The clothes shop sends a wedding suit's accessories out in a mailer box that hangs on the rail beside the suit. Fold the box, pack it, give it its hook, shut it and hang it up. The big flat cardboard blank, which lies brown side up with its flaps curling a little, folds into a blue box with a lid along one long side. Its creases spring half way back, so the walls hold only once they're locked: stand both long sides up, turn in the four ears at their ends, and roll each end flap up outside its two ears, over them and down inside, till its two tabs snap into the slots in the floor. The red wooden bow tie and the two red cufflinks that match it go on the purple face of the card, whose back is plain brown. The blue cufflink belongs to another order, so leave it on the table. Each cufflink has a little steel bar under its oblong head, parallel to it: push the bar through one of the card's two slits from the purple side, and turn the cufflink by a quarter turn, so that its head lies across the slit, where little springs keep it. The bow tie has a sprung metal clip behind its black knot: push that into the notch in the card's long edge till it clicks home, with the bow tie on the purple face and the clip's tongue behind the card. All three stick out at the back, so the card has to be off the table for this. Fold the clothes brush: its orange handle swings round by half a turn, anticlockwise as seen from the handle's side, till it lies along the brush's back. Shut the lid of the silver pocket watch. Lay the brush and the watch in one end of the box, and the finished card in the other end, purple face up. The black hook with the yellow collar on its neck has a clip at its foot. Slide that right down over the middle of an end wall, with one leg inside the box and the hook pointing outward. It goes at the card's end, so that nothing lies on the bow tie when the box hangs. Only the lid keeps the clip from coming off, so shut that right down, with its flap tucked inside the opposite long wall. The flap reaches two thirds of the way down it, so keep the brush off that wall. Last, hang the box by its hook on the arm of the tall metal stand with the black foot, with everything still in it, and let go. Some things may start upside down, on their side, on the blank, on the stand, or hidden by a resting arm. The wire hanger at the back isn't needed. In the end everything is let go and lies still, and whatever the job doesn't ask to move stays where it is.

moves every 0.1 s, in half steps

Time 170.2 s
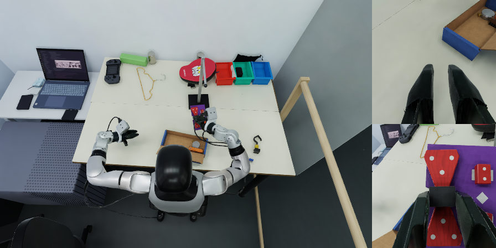C560 R514714384443542571582535545026e563712321 L438734372574550544553496415014e413697308

R534528486496464450490 L481488512505494503500
R533534483494464449490 L481488512505492503500
R534530486496464450490 L487488509506494501500
R538528488496464448490 L492490506504496501500
R531518497498482467490 L497492505
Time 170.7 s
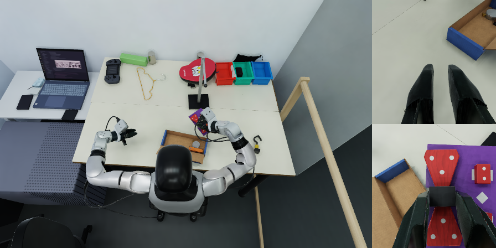C560 R518720379443565549570508571026e566701325 L436732373573551547555498417014e413697308

R525510506500498484490 L498498501
R516500510500506498490
R516492512504508501490
R513490513504508501490
R515488514506508501490
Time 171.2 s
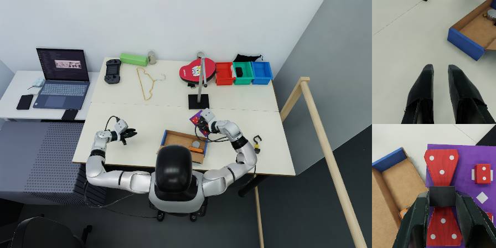C560 R519722378444569547569506573025e566699325 L436732374572550547555498417014e413697308

R511490513504506501490
R508490510
R505494505
R501496502
hold
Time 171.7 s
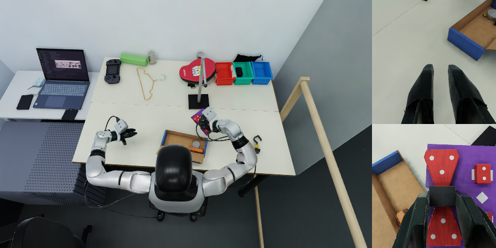C560 R521721380446568549570505571025e565698326 L436732374572550547555498417014e413696308

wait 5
R459514484488478497490
R417526468475454494490
R391538456463438491490
R395550450458436488490
R403558450458440486490
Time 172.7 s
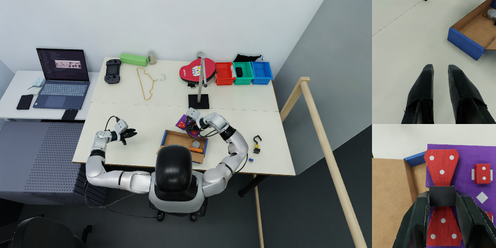C560 R500724373435575513539518590025e556695336 L436732374572550547555498417014e413696308

R410554456464444487490
R429564463472454487490
R447566473482464488490
R472570481496480491490
R486572489508490494490
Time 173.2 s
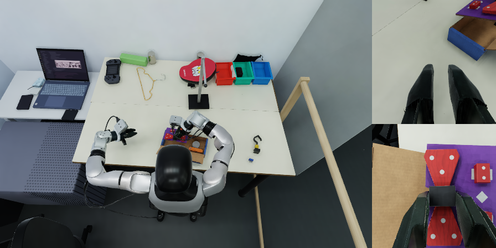C560 R487737367441579484515529595025e542695343 L436732374572550547556498417014e413696308

R499550494509498496490
R496522493504496499490
R495504495
R497504495
R497504493
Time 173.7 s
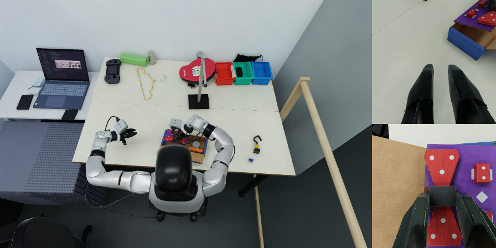C560 R487741367442580487514526596026e543698343 L436732374572550547556498417014e413696308

R497504493
R497502493
R499502496
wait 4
R503510495502502499490
R508520492
R508526494504504499490
